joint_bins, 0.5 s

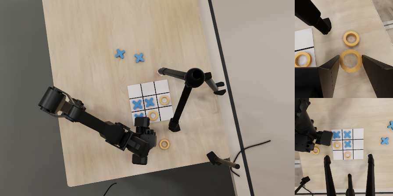R joints -37 86 40 -11 -14 -21, 296 -171 48, 56 -12 -82, -21 -98 0, 37. Camera 280 -189 1382, 2 15 -99, 99 -15 0

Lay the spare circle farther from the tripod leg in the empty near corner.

212 69 84 122 159 178 73
